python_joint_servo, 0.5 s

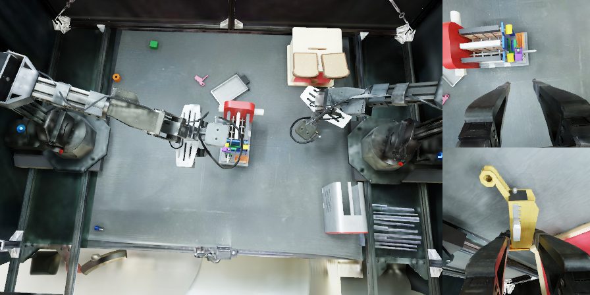R joints -20 -9 54 -19 50 -57, 125 -299 42, 23 -17 -96, 62 78 1, 27. L joints -9 -3 21 11 46 -10, -37 53 175, 5 -46 -89, -99 8 -10, 29. Camera -277 1 1035, 26 2 -97, 4 -100 -1
right.servo_j([-0.351, -0.150, 0.948, -0.340, 0.872, -0.992])
right.gripper.move(0.027)
left.servo_j([-0.164, -0.051, 0.360, 0.198, 0.807, -0.178])
left.gripper.move(0.029)

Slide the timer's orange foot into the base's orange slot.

right.servo_j([-0.031, -0.184, 0.762, -0.395, 1.323, -0.129])
right.gripper.move(0.000)
left.servo_j([-0.038, -0.200, 0.203, 0.036, 1.423, -0.047])
left.gripper.move(0.030)
